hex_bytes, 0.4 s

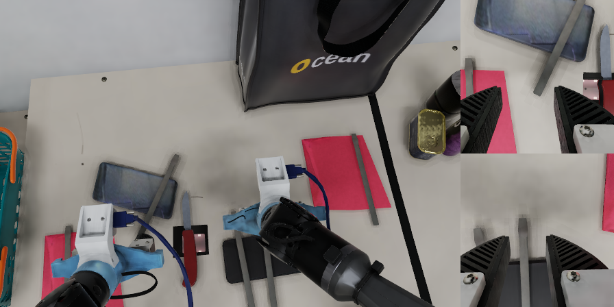R 67 677 117, -1 97 26, 100 -2 9, 35. L -194 660 62, -5 90 43, 100 1 8, 50. Camera 733, -1 94 33, 100 1 0

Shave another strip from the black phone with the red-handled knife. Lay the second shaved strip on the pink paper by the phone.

7F97F07F5805807806A38670BEB7B17D78FE85974B
